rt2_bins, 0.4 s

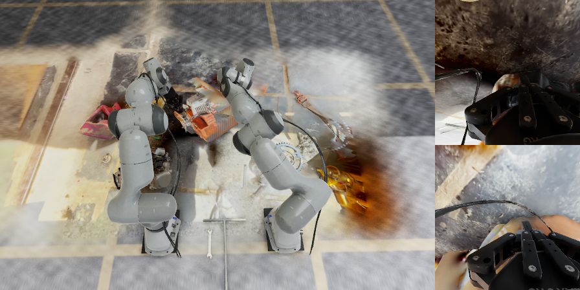R 722 -33 48, -4 36 -93, -68 -69 -23, 0. L 641 239 75, -33 -38 -87, 75 -66 0, 0. Camera -193 16 1232, 46 0 -89, -2 -100 -1

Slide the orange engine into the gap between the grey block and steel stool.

0 127 130 128 128 129 130 255 122 129 129 128 127 131 255
